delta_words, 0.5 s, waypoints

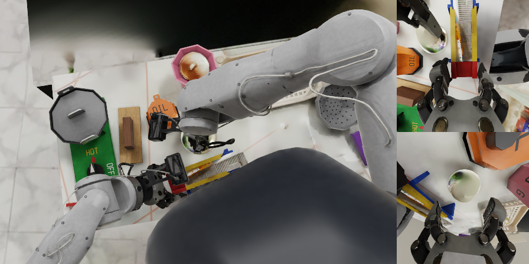R 2 942 201, -2 100 0, 8 0 100, 103. L -54 942 72, 63 74 23, 34 0 -94, 63. Camera 1011, 0 98 21, 100 0 0

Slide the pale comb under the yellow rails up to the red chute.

R down 2 away 2 tipaway 0 open 1 L right 0 close 35
